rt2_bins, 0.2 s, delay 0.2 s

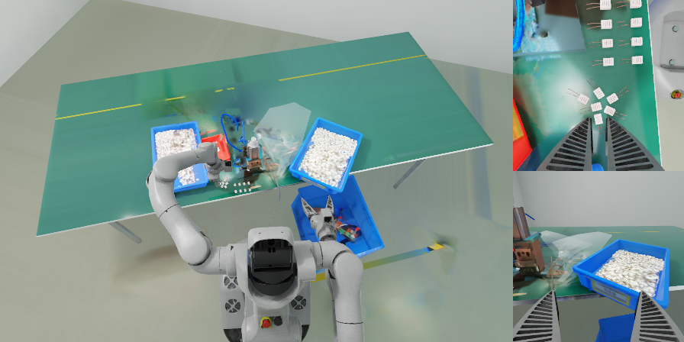R 332 -256 172, 92 1 -38, 2 -100 2, 119. L 524 233 15, 0 0 -100, -100 -4 0, 20. Camera -187 48 1417, 48 -2 -87, -5 -100 -1

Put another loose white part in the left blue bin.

0 128 128 128 128 128 128 2 128 128 128 128 128 128 226
